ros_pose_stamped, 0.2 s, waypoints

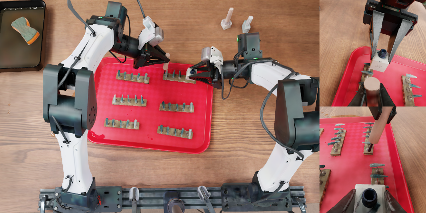R 373 -83 84, 14 91 -39, 98 -17 -5, 28. L 404 11 128, -14 -90 -42, -95 1 30, 13. Camera 20 34 891, 29 -1 -96, -3 -100 0
right_pose: {position: {x: 0.3729, y: -0.0828, z: 0.0836}, orientation: {x: -0.648, y: -0.525, z: -0.408, w: 0.371}}
right_gripper: {position: 0.0275}
left_pose: {position: {x: 0.4040, y: 0.0106, z: 0.1283}, orientation: {x: 0.648, y: -0.538, z: 0.276, w: 0.463}}
left_gripper: {position: 0.0127}

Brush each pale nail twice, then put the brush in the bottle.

right_pose: {position: {x: 0.3729, y: -0.0828, z: 0.0836}, orientation: {x: -0.648, y: -0.524, z: -0.409, w: 0.371}}
right_gripper: {position: 0.0000}
left_pose: {position: {x: 0.4007, y: 0.0083, z: 0.1092}, orientation: {x: 0.647, y: -0.535, z: 0.262, w: 0.477}}
left_gripper: {position: 0.0000}
